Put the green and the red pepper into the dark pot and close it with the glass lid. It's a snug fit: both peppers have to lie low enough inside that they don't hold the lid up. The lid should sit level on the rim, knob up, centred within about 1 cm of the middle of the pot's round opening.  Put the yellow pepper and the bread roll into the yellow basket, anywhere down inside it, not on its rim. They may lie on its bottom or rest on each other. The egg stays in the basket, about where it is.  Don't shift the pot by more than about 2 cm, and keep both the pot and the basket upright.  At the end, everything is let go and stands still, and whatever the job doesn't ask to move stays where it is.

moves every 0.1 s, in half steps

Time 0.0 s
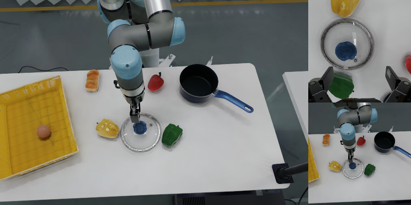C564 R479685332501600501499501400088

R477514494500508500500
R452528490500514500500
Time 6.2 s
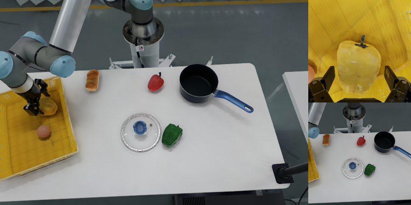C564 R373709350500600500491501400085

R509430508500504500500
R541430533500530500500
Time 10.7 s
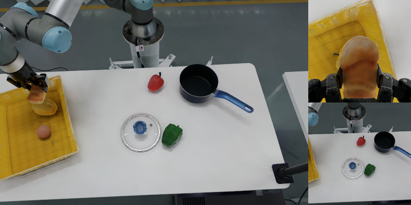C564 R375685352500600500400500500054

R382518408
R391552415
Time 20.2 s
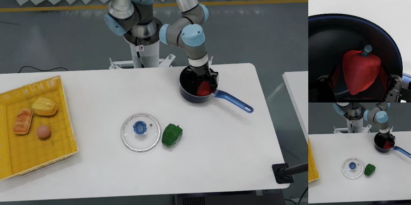C564 R553713373531594484417534544072

hold
hold
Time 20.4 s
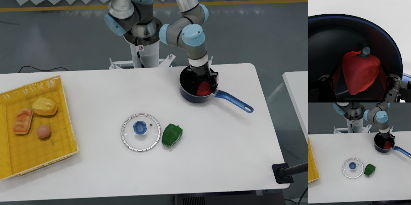C564 R553713373531594484417534544070

hold
R496486502
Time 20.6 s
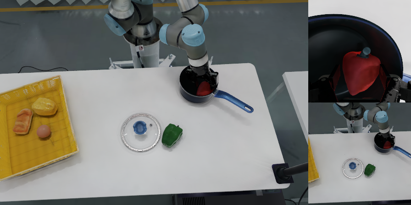C564 R553713373530594485417534544070

R493468502
R489440504
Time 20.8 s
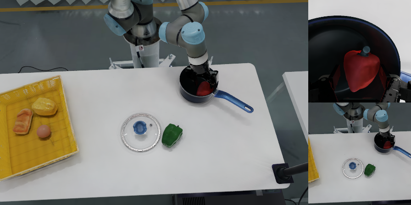C564 R552710373530594485417534544070

R488422506
R478420490
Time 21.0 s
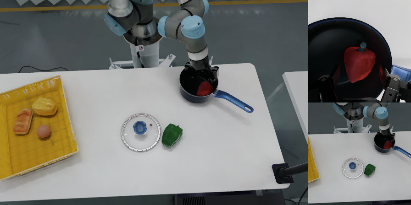C564 R551702374530594485417534544070

R467428474502500501500
R445452431505502509511
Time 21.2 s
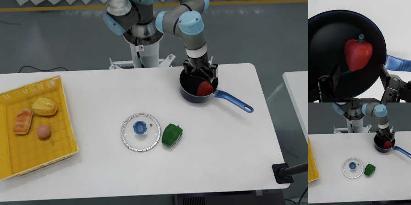C564 R547697371529595485416533544070

R431470404509504515511
R421496378511504522518
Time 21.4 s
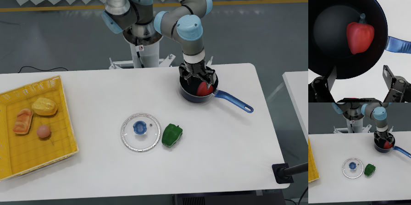C564 R540694361524596488415527546081

R421508378514504524508
R422518373514506527507
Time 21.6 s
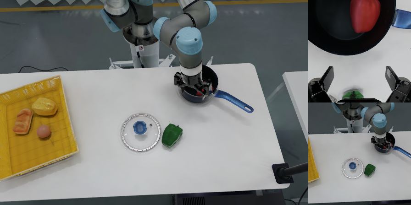C564 R533695350516598492414518548088

R421522375514506524500
R427524383511506522500
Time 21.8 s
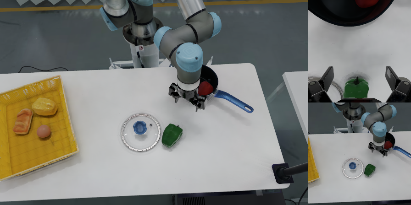C564 R526698338508600496414509551088

R433522392509504517500
R451516420506504512500
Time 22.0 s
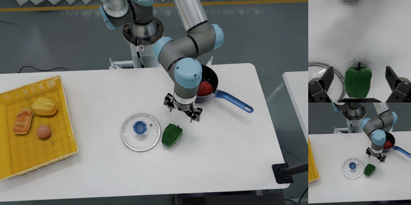C564 R521699329502600499415503552088

R464512440505502507500
R483506473
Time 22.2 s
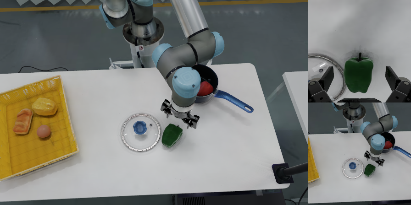C564 R518700324501600500415501553088

R492502488
hold
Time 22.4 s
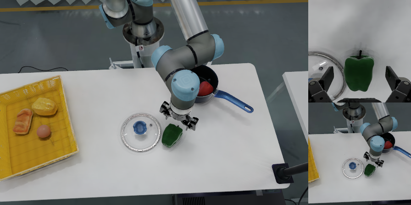C564 R517701323500600500415500553088

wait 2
R488498483
R478496467
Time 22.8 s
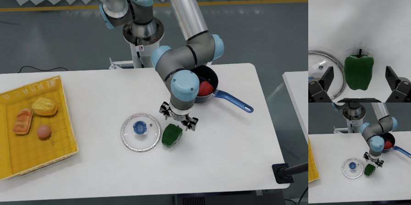C564 R516700322501600500415500553088

R474522462
R480550471
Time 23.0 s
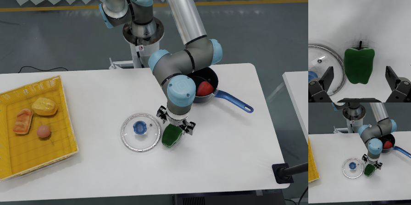C564 R514702318501600500415500553088

R488568486
R495568496
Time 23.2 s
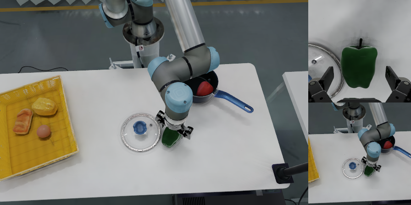C564 R513708317501600500415501553088

R499554502
R500544500
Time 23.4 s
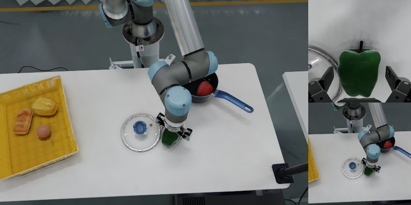C564 R513713317501600500415500553088

R500524500500500500460
R499512502500500500460
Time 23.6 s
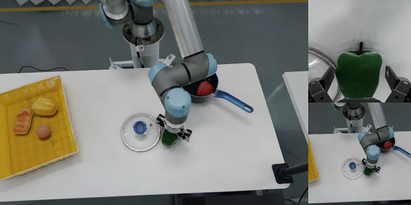C564 R513715317501600500415501553087

R499502502500500500460
R500502500500500500460
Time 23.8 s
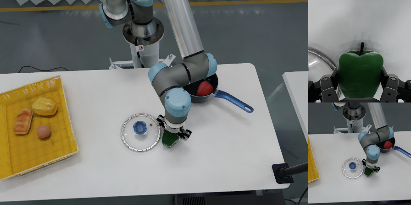C564 R513715317501600500415501553066

R499502502502500501460
R499502502502500501460
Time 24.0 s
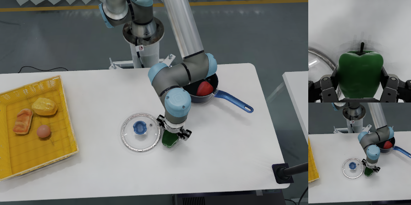C564 R513715317501600500415501553066

R500480503502500501460
R502458501
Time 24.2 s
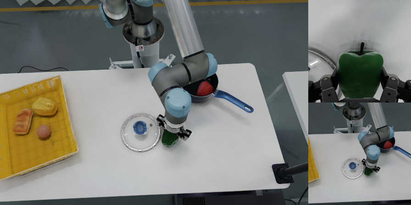C564 R513714317500600501415500553066

R511416519
R518392535
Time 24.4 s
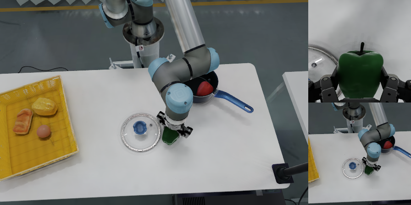C564 R514706319500600501415500553066

R533392570500498503490
R543410593502496507490
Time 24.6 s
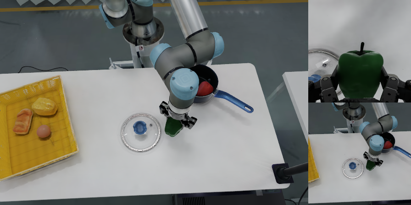C564 R517697326499600501415498552066

R552436614504494511490
R556450619506496512490
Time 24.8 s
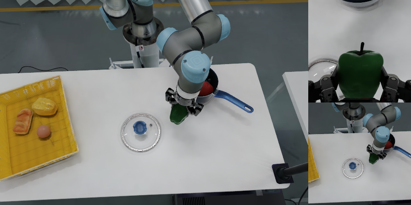C564 R522691336495600503414494551066

R558470623507496511490
R558476626507496511490
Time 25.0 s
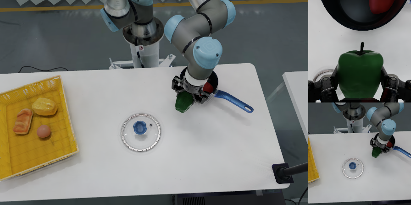C564 R527688348492600505414490549066

R557484627507494511490
R558486629506494512490
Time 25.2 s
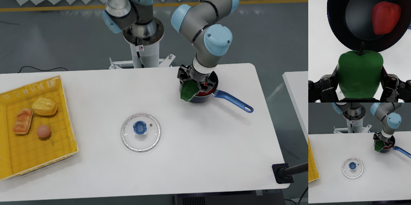C564 R532687360488599507413486547066

R551494618505496509490
R546498609504498508490
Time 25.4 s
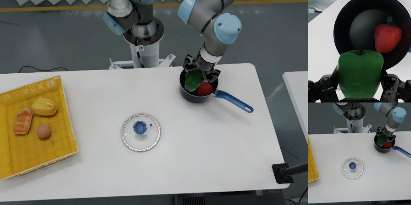C564 R537687371484598508413482546066

R530510578
R520516552
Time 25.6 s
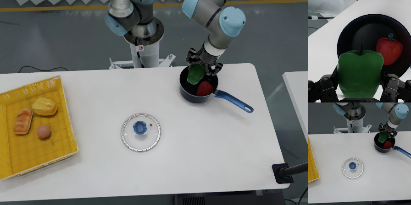C564 R540688378483598509413481546066

R508512522
R505502509
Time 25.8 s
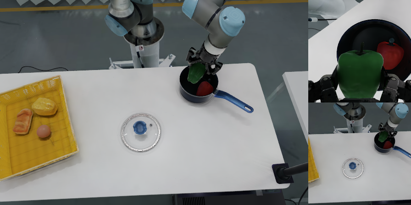C564 R540689379483598509413481546066

hold
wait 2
R496526502
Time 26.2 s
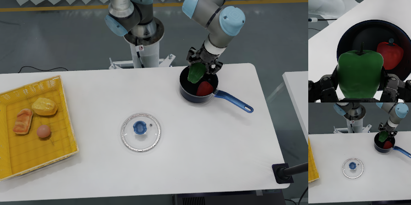C564 R540689380483598509413481546066

R491554505
R487578507
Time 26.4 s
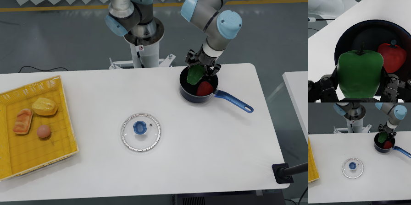C564 R539695380483598509413481546066

R487580507
R488570506
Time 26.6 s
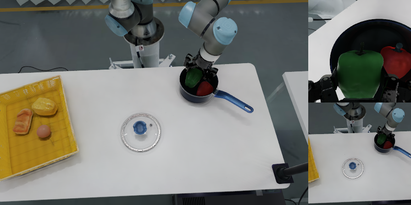C564 R538702381483598509413481546066

R489558504
R490542502
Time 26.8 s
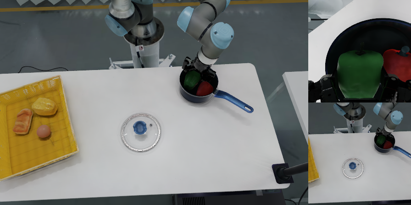C564 R538707381483598509413481546066

R492536504
R494520501500500500514
